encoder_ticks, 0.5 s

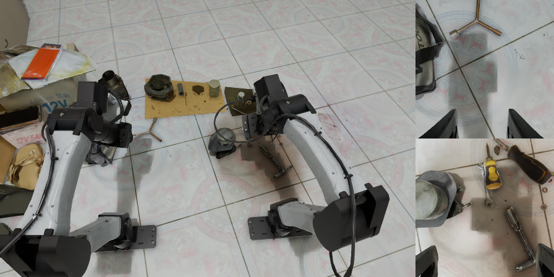R joints 13 68 65 -62 5 9, 267 -200 197, 44 2 -90, 5 -100 1, 79. L joints -4 64 70 -71 4 8, 245 218 225, 42 -10 -90, -23 -97 0, 40. Camera -165 -9 835, 53 -3 -84, -7 -100 -1
2201,2819,2793,1340,2102,2152,79,1998,2780,2849,1245,2092,2135,40

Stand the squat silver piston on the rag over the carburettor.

done
